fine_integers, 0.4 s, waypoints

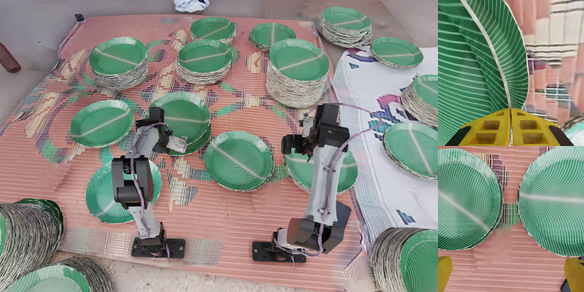R 285 -279 299, 46 1 -89, -3 -100 -2, 94. L 404 238 117, 34 -7 -94, -92 16 -35, 1. Camera -185 -5 982, 57 2 -82, 3 -100 0
28481,-27864,29910,-30375,467,-7338,9426,40400,23774,11676,-18593,22165,-4057,109

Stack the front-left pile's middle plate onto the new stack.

28471,-27851,29906,-30373,461,-7330,9440,40817,23880,12775,-18371,21930,-4387,0
